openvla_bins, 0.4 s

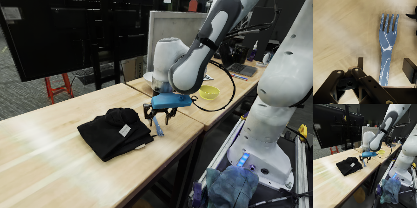R 10 83 711, -8 85 53, -97 6 -24, 65. Camera 458, 7 -85 -52

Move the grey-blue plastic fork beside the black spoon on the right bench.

128 128 128 129 128 127 60
